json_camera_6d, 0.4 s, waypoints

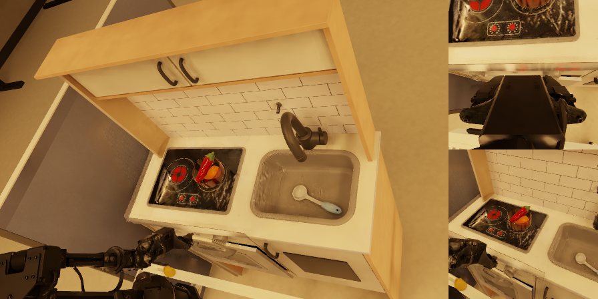R -107 209 862, 37 -7 93, 93 5 -36, 48. Camera 813, -46 -50 -74
{"arm": {"position": [-0.107, 0.209, 0.862], "rotation": [0.024, -0.996, -0.085, 0.930, 0.053, -0.363], "gripper": 0.048}}

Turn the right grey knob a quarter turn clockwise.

{"done": true}
